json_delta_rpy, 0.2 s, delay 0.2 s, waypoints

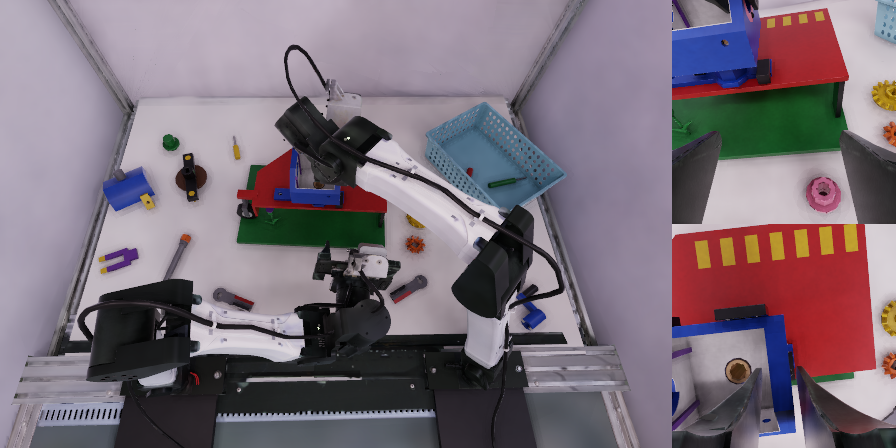R 357 -30 219, 69 -11 -72, -14 -99 1, 25. L 204 -52 178, 100 -7 -3, -8 -99 -12, 85. Camera -89 -10 837, 47 -2 -88, -2 -100 1

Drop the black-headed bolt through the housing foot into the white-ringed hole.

{"right": {"position": {"x": -5.0, "y": 0.1, "z": 10.0}, "rotation": {"roll": -0.1, "pitch": 0.4, "yaw": 0.2}}, "left": {"position": {"x": -0.4, "y": 0.5, "z": 0.3}, "rotation": {"roll": 0.3, "pitch": 0.4, "yaw": 0.4}}}
